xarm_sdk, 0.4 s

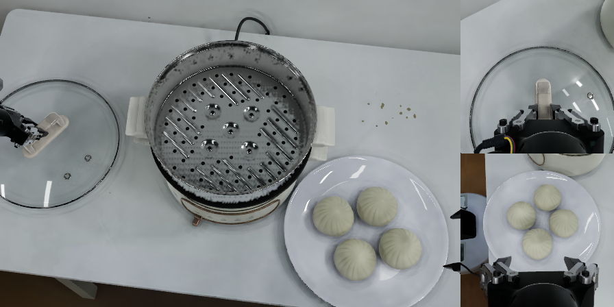R 402 -382 138, 7 41 -91, 99 -16 0, 89. L 553 380 84, 33 -23 -92, -56 -83 0, 20. Camera 112 -37 1138, 38 4 -92, 11 -99 0
right.set_servo_cartesian([402.2, -382.2, 137.7, 180.0, -24.9, 80.5])
right.set_gripper_position(845)
left.set_servo_cartesian([553.3, 380.4, 84.4, 179.8, -23.7, -34.0])
left.set_gripper_position(193)

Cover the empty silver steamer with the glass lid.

right.set_servo_cartesian([402.2, -382.2, 137.8, 180.0, -24.9, 80.5])
right.set_gripper_position(847)
left.set_servo_cartesian([560.3, 387.8, 210.2, 180.2, -25.1, -34.1])
left.set_gripper_position(0)
